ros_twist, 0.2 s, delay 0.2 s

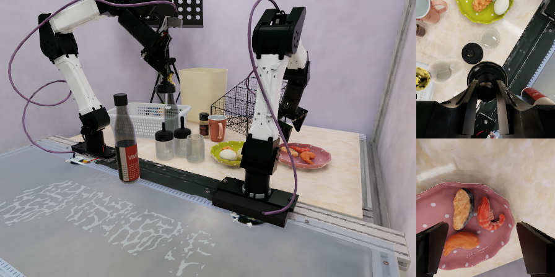R 360 -307 80, 28 23 -93, 95 -23 23, 86. L 96 40 303, 36 -61 -70, -86 -50 -1, 20. Camera -565 -474 383, 82 45 -34, 48 -87 0

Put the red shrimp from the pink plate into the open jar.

right_twist: {linear: {x: -0.002, y: 0.000, z: 0.000}, angular: {x: 0.00, y: 0.00, z: 0.00}}
right_gripper: {position: 0.086}
left_twist: {linear: {x: 0.000, y: 0.000, z: 0.000}, angular: {x: 0.00, y: 0.00, z: 0.00}}
left_gripper: {position: 0.000}
